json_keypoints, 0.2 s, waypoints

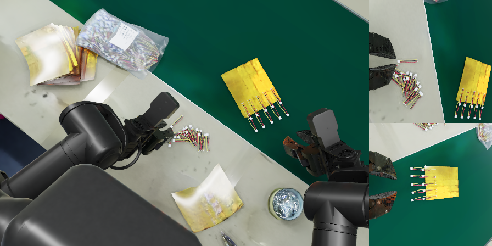R 469 -149 108, 24 44 -87, 88 -48 0, 23. L 303 134 52, 43 -8 -90, -18 -98 0, 11. Camera 155 -38 1164, 17 12 -98, 60 -80 0
{"right": {"points": [440.8, -201.9, 211.8, 450.3, -138.9, 107.9, 488.3, -159.6, 107.8]}, "left": {"points": [251.4, 143.6, 159.8, 299.8, 118.5, 51.7, 305.5, 149.4, 51.7]}}

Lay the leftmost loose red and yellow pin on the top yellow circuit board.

{"right": {"points": [440.7, -201.9, 211.5, 449.8, -138.6, 107.6, 488.6, -159.7, 107.6]}, "left": {"points": [279.6, 140.1, 147.8, 319.9, 113.9, 36.2, 326.8, 152.1, 36.5]}}
